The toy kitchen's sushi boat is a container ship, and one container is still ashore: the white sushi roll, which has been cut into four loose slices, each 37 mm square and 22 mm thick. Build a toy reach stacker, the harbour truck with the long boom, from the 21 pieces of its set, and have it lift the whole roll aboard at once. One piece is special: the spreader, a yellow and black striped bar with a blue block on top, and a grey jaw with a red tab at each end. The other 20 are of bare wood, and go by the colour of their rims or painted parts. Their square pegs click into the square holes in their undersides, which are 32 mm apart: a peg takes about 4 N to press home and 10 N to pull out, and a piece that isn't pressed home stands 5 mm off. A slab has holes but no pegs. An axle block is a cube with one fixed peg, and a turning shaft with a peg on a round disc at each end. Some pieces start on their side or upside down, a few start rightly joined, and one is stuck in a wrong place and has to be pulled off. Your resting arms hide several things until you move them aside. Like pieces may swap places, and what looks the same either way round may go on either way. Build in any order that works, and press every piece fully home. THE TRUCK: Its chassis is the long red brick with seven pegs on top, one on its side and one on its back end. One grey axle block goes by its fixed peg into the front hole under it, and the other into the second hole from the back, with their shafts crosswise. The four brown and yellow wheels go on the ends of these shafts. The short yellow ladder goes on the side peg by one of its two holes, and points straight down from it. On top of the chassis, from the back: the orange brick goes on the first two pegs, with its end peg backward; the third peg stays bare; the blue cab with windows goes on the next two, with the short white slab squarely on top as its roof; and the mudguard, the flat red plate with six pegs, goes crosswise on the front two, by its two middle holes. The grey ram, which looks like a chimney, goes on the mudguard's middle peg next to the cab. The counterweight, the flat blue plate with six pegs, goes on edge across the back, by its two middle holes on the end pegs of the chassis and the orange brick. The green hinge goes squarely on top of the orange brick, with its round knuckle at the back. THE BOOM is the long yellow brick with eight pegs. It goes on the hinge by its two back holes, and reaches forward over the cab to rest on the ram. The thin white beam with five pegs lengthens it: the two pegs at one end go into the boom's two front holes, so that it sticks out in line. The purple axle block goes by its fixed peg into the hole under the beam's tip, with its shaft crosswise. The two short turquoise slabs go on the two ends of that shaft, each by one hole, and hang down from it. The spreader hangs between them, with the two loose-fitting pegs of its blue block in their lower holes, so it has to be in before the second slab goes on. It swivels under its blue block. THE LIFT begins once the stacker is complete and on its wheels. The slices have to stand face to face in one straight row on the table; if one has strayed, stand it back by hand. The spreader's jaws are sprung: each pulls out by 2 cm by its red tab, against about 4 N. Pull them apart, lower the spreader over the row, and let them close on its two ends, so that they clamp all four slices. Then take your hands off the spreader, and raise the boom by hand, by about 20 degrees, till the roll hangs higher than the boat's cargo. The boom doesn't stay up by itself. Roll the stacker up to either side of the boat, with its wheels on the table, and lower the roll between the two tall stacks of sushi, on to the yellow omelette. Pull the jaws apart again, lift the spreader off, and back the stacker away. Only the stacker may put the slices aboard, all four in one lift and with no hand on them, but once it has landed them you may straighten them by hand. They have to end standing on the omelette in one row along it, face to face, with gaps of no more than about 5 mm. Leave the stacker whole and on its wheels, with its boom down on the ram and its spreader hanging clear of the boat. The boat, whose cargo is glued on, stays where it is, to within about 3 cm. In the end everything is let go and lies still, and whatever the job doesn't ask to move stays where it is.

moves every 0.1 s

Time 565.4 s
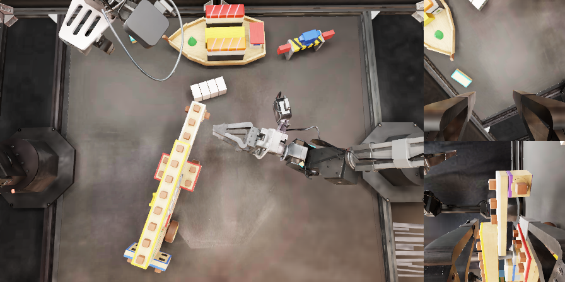C582 R504644275405499533500600501050 L460620315498600499546502589046

L498500534500485499500
L495501537500484499500
L495501541501483499500
L496501536501485500500
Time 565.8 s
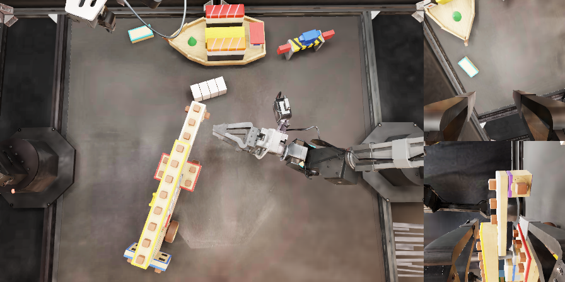C582 R504644275405499533500600501050 L458621326498600499529501596046

L495504538500485500500
L495507541500484499500
L495508537501485499500
L493515536501484499500
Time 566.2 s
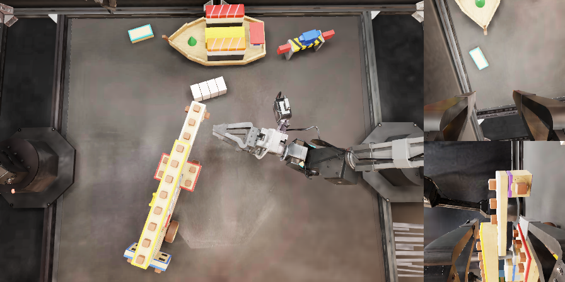C582 R504644275405499533500600501050 L456623338498600499512502599046

L496522534501484499500
L497525532501485499500
L497530524502485499500
L498535517502485499500
